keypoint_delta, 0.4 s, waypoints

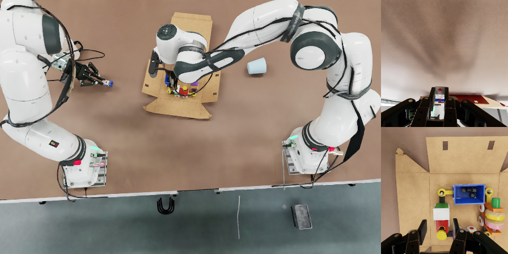R -84 1022 548, 1 100 -1, 12 1 99, 49. L -470 1090 598, 77 61 -17, 21 0 98, 19. Camera 1139, -1 95 31, 100 1 0

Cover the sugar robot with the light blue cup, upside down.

R541495520529499467529496539 L504468503501499491500501501
